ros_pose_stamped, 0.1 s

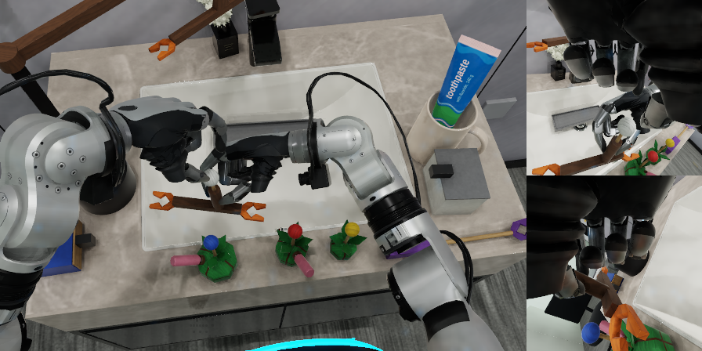R 302 71 151, -67 60 -43, -67 -74 1, 13, tips -7 -84 146, -10 -113 145, 6 -80 107, 19 -83 99, 33 -86 91. L 306 68 241, -21 -44 -87, 88 -47 2, 32, tips -7 71 147, -9 117 145, 7 78 106, 19 80 98, 33 85 91. Camera 76 30 669, 44 -4 -90, -8 -100 0
right_pose: {position: {x: 0.3019, y: 0.0712, z: 0.1513}, orientation: {x: -0.788, y: 0.309, z: 0.499, w: 0.188}}
right_gripper: {position: 0.0134}
right_thumb: {thumb_x: -0.0071, thumb_y: -0.0844, thumb_z: 0.1464}
right_index: {index_x: -0.0100, index_y: -0.1132, index_z: 0.1448}
right_middle: {middle_x: 0.0059, middle_y: -0.0804, middle_z: 0.1067}
right_ring: {ring_x: 0.0194, ring_y: -0.0830, ring_z: 0.0986}
right_little: {little_x: 0.0332, little_y: -0.0864, little_z: 0.0913}
left_pose: {position: {x: 0.3056, y: 0.0680, z: 0.2409}, orientation: {x: 0.832, y: 0.495, z: -0.210, w: 0.139}}
left_gripper: {position: 0.0317}
left_thumb: {thumb_x: -0.0067, thumb_y: 0.0709, thumb_z: 0.1473}
left_index: {index_x: -0.0091, index_y: 0.1175, index_z: 0.1450}
left_middle: {middle_x: 0.0067, middle_y: 0.0777, middle_z: 0.1060}
left_ring: {ring_x: 0.0190, ring_y: 0.0801, ring_z: 0.0979}
left_little: {little_x: 0.0329, little_y: 0.0848, little_z: 0.0907}

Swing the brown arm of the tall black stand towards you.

right_pose: {position: {x: 0.2934, y: 0.0646, z: 0.1600}, orientation: {x: -0.786, y: 0.311, z: 0.497, w: 0.196}}
right_gripper: {position: 0.0000}
right_thumb: {thumb_x: -0.0071, thumb_y: -0.0843, thumb_z: 0.1465}
left_pose: {position: {x: 0.3070, y: 0.0754, z: 0.2576}, orientation: {x: 0.810, y: 0.517, z: -0.221, w: 0.167}}
left_gripper: {position: 0.0354}
left_index: {index_x: -0.0088, index_y: 0.1166, index_z: 0.1448}
left_little: {little_x: 0.0329, little_y: 0.0849, little_z: 0.0907}
